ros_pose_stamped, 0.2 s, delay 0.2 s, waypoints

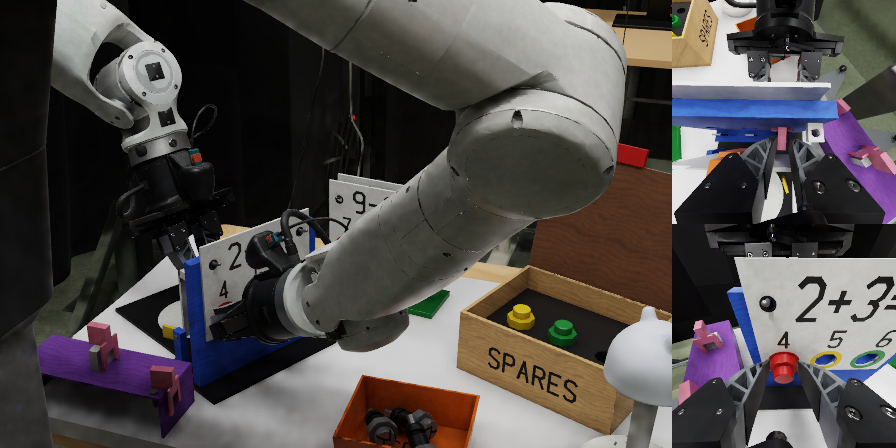R 332 -64 92, 40 77 -50, 89 -46 0, 33. L 359 -14 124, -21 -41 -89, -89 45 0, 12. Camera -434 -465 611, 86 30 -42, 33 -94 0
right_pose: {position: {x: 0.3324, y: -0.0638, z: 0.0922}, orientation: {x: -0.741, y: -0.447, z: -0.428, w: 0.261}}
right_gripper: {position: 0.0332}
left_pose: {position: {x: 0.3590, y: -0.0138, z: 0.1240}, orientation: {x: 0.508, y: -0.828, z: 0.123, w: 0.201}}
left_gripper: {position: 0.0116}

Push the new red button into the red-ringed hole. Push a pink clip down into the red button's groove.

right_pose: {position: {x: 0.3333, y: -0.0621, z: 0.0924}, orientation: {x: -0.738, y: -0.449, z: -0.429, w: 0.263}}
right_gripper: {position: 0.0000}
left_pose: {position: {x: 0.3590, y: -0.0131, z: 0.1233}, orientation: {x: 0.507, y: -0.829, z: 0.124, w: 0.201}}
left_gripper: {position: 0.0190}
